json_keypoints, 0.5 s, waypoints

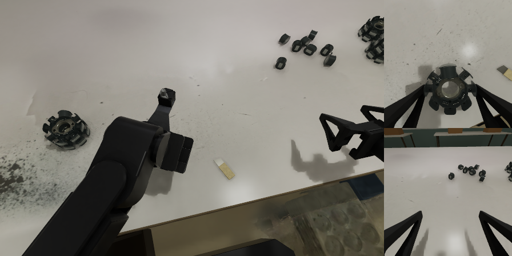R 441 -226 112, 93 1 -38, 0 -100 0, 99. L 469 172 62, 32 -15 -94, -48 -88 -2, 84. Camera 292 147 460, 47 -11 -88, -21 -98 1
{"right": {"points": [330.4, -226.3, 157.4, 441.2, -166.2, 112.2, 441.7, -285.1, 111.8]}, "left": {"points": [430.5, 189.4, 174.3, 443.6, 126.0, 60.6, 493.4, 217.6, 63.1]}}

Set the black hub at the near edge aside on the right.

{"left": {"points": [511.7, 14.4, 175.7, 516.6, -45.9, 62.7, 572.5, 24.9, 63.3]}}
